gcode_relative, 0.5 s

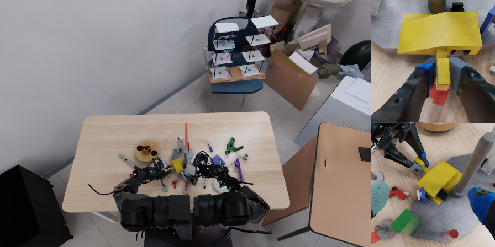R 272 -14 134, 39 75 -53, 89 -46 0, 83. L 299 78 29, 35 -79 -50, -92 -40 -1, 10. Camera -131 -18 1224, 52 1 -86, -2 -100 -2

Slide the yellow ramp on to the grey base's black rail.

T1 G91 G1 X0.0 Y0.0 Z0.0 A0.0 B0.0 C0.0 S83.2
T2 G91 G1 X7.2 Y-11.2 Z1.4 A-0.1 B-0.5 C-0.1 S0.0
